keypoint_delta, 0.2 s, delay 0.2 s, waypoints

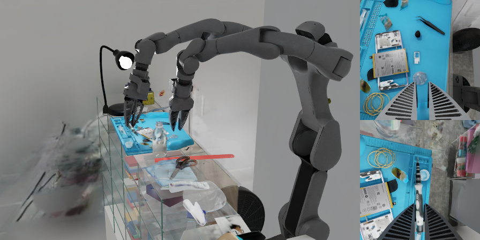R -217 696 1817, -21 96 -20, -89 -28 -37, 16. L -15 716 1824, -13 95 29, 91 0 42, 23. Camera 768, 0 35 94, 100 0 0

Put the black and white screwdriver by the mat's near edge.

R500499500495499496506502501 L524474456504502499496502495
